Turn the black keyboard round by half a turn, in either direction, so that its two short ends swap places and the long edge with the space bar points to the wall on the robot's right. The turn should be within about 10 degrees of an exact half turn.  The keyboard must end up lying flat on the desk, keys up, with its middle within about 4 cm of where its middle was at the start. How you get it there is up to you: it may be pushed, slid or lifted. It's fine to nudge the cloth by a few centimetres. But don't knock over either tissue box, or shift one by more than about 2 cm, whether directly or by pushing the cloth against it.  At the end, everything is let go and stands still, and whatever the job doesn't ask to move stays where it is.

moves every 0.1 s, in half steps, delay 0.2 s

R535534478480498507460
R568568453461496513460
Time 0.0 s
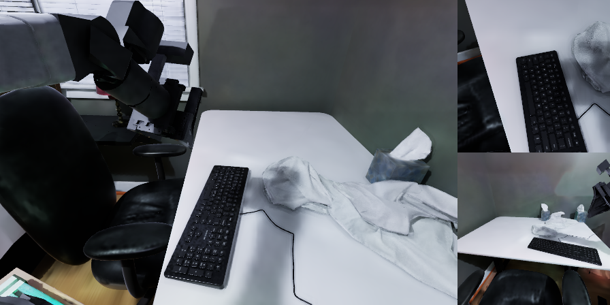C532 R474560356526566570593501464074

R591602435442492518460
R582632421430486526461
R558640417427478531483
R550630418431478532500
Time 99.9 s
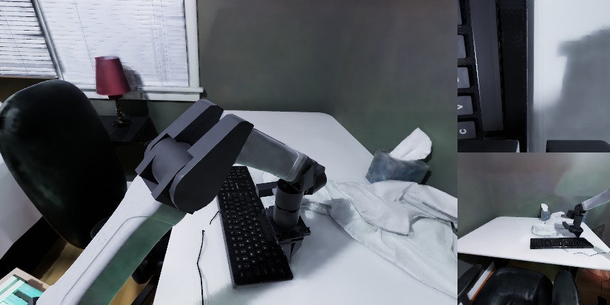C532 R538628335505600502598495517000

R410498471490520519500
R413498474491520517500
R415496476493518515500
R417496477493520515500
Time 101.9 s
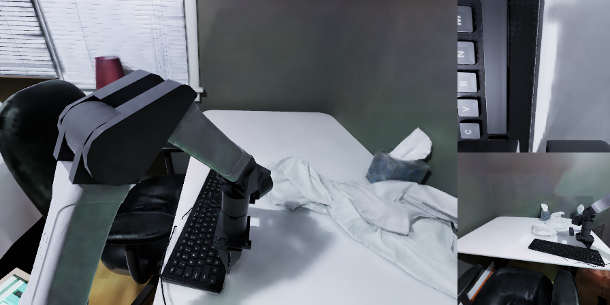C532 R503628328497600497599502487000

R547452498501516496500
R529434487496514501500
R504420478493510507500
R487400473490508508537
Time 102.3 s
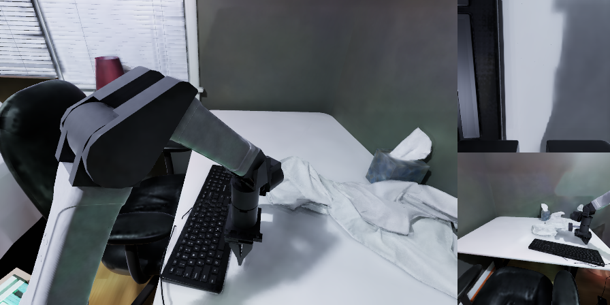C532 R511623331503600503599498483000

R481380470490506508537
R481364472493506507540
R479360470493506507540
R472374464490506508529
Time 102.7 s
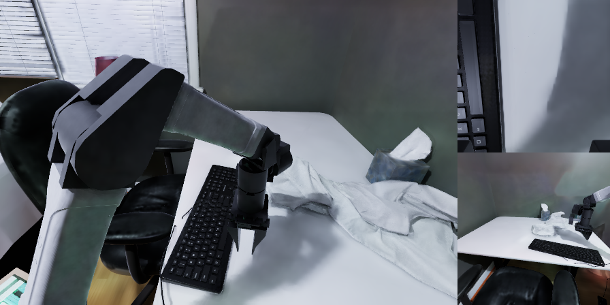C532 R513611331502600502598498482036

R465388457490506510517
R465426457488506510500
R468454462488506510500
R474476467490506510500
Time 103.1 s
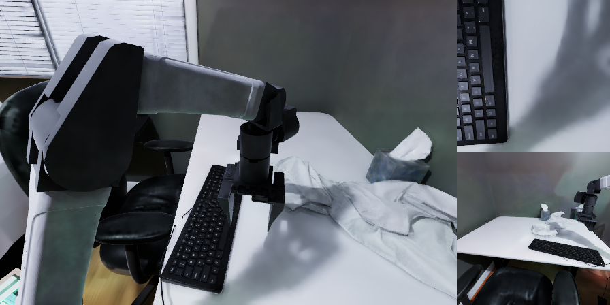C532 R513593331503600504598497482074

R482482474493506507500
R488482477493506505500
R489484480495506503500
R491484484495506503500
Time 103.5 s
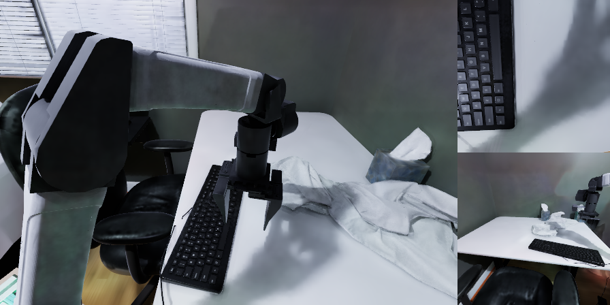C532 R510590329501600501598500482074

R494488489
R497490493
R500494498
hold
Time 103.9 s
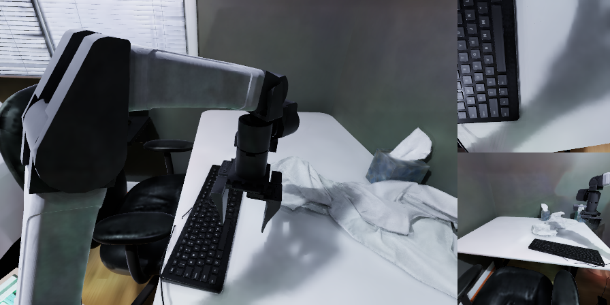C532 R509589327498600499598501479074

R504500501
hold
hold
hold
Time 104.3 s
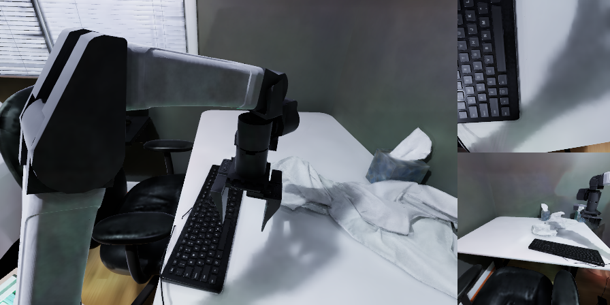C532 R509588327499600499598501479074

hold
hold
hold
hold
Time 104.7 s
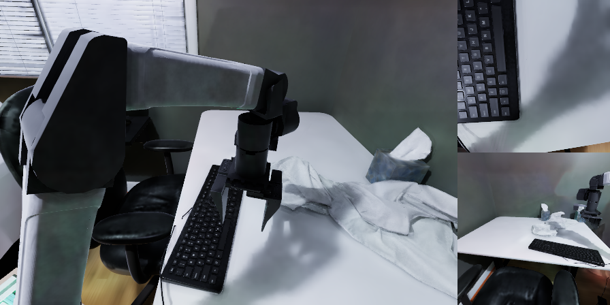C532 R509588327499600499598501479074

hold
hold
hold
hold
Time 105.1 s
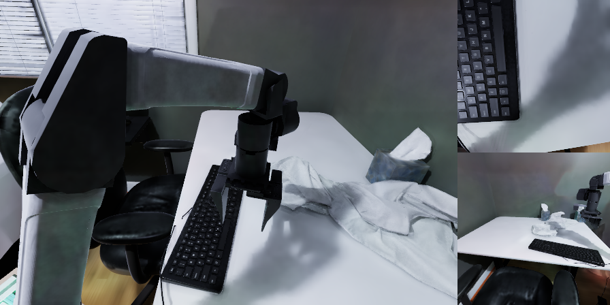C532 R509588327499600499598501479074

hold
hold
hold
hold
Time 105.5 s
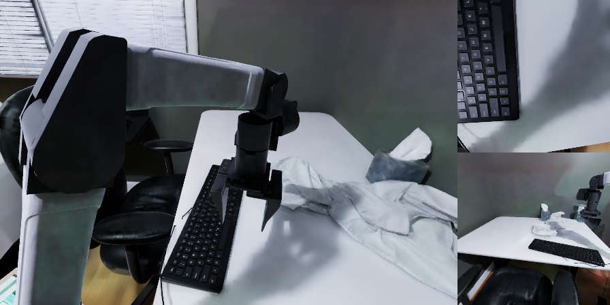C532 R509588327499600499598501479074

done
